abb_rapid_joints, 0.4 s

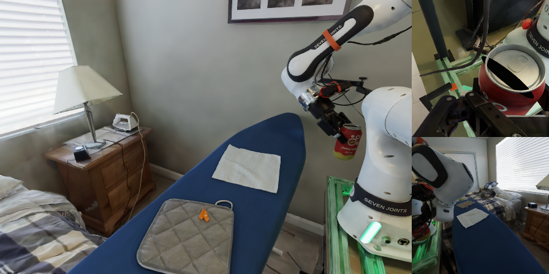R joints 22 -21 -72 -147 -28 81 2, 66 -198 119, -72 40 -57, 48 88 1, 65. Camera 209 596 434, 41 -80 -43, -89 -46 -1
MoveAbsJ [22.3,-21.3,-71.8,-147.1,-28.1,81.2,2.5], vmax, fine, tool0;
g_MoveTo 64.6;

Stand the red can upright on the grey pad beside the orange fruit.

MoveAbsJ [30.6,-14.6,-71.2,-142.9,-17.9,81.5,3.5], vmax, fine, tool0;
g_MoveTo 24.4;
